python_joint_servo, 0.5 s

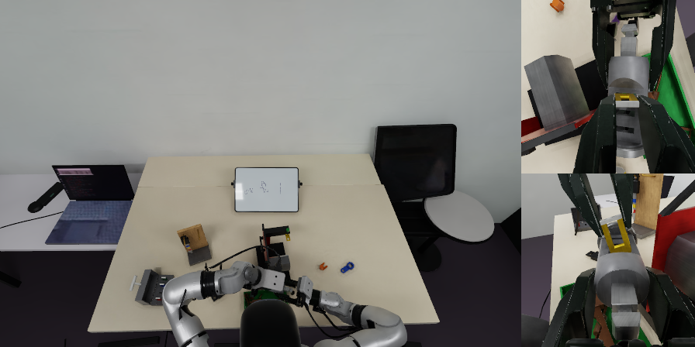R joints -48 -82 89 -19 63 -40 19, 230 -47 118, 33 94 -7, 94 -34 -3, 36. L joints -100 50 -66 -27 -56 57 -38, 232 -26 156, 7 -52 -85, -93 28 -25, 16. Camera -55 12 1009, 67 -2 -75, -5 -100 -2
right.servo_j([-0.834, -1.433, 1.553, -0.329, 1.100, -0.701, 0.327])
right.gripper.move(0.036)
left.servo_j([-1.743, 0.874, -1.148, -0.475, -0.971, 0.993, -0.658])
left.gripper.move(0.016)

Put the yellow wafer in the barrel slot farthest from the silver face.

right.servo_j([-0.834, -1.433, 1.553, -0.329, 1.094, -0.707, 0.338])
right.gripper.move(0.000)
left.servo_j([-1.784, 0.815, -1.205, -0.289, -0.940, 0.930, -0.878])
left.gripper.move(0.000)
